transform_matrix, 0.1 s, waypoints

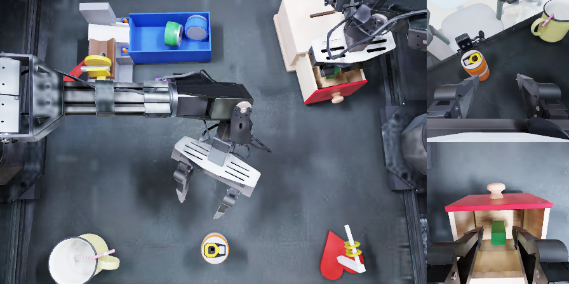R 161 -259 78, -1 0 -100, -15 99 0, 39. L -114 28 124, -66 28 -69, 47 88 -10, 62. Camera -108 3 744, 18 0 -98, -2 -100 0
right matrix: -0.989 -0.149 -0.006 0.161 -0.149 0.989 0.003 -0.259 0.006 0.003 -1.000 0.078; gripper: 0.039
left matrix: -0.580 0.472 -0.664 -0.114 0.394 0.876 0.278 0.028 0.713 -0.100 -0.694 0.124; gripper: 0.062

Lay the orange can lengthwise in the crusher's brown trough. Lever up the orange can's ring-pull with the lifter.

right matrix: -0.988 -0.151 -0.007 0.161 -0.151 0.988 0.004 -0.258 0.007 0.005 -1.000 0.079; gripper: 0.040
left matrix: -0.563 0.352 -0.748 -0.136 0.277 0.933 0.230 0.004 0.778 -0.078 -0.623 0.109; gripper: 0.063
